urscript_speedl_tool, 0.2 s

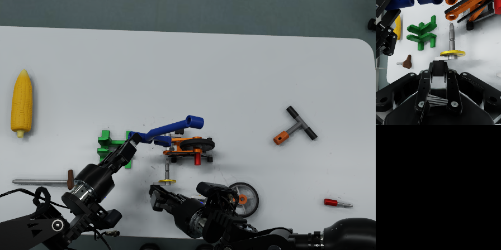R -73 984 139, -62 61 49, 70 71 1, 22. L -125 909 247, 52 35 78, -55 84 -1, 23. Camera 1044, 0 95 30, 100 0 0

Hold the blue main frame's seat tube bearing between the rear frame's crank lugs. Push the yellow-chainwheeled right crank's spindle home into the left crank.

speedl(in_tool([0.000, 0.000, 0.000, 0.00, 0.00, 0.00]), a=5) # right
rq_move(233) # right
speedl(in_tool([0.008, 0.019, 0.004, -0.02, 0.01, -0.01]), a=5) # left
rq_move(233) # left
